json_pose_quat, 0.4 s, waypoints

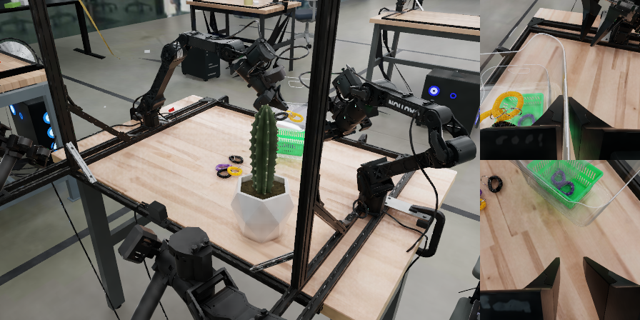R 86 -280 155, 25 54 -80, 91 -41 1, 23. L 78 -113 219, 32 -65 -68, -93 -36 -10, 3. Camera -941 -711 695, 69 53 -50, 61 -80 0
{"right": {"position": [0.086, -0.280, 0.155], "rotation": [0.166, -0.797, -0.516, -0.266], "gripper": 0.023}, "left": {"position": [0.078, -0.113, 0.219], "rotation": [0.187, 0.746, -0.535, 0.351], "gripper": 0.003}}

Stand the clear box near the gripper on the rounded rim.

{"right": {"position": [0.086, -0.281, 0.154], "gripper": 0.024}, "left": {"position": [0.081, -0.123, 0.217], "rotation": [0.189, 0.744, -0.535, 0.353], "gripper": 0.000}}
